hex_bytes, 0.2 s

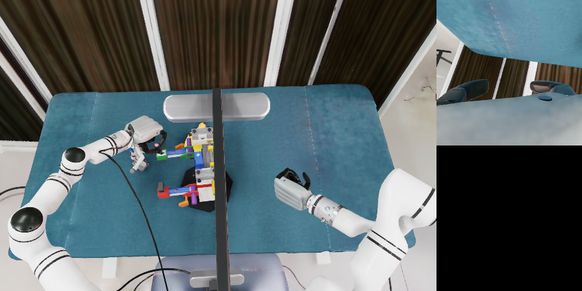R 224 980 452, 29 60 74, -95 24 19, 51, tips -12 91 129, -26 132 150, -24 69 86, -40 74 74, -55 78 62. L -205 1017 564, 24 96 -13, 61 -5 79, 15, tips -13 98 115, 3 115 148, 10 72 83, 28 75 80, 45 79 71. Camera 1238, -1 87 49, 100 1 0

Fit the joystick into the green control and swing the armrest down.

8008008008008008007BC80080080080080080080080080080080080080080080082082B83F8097FB7FEFFF800800800800800800800800800800800800800800800
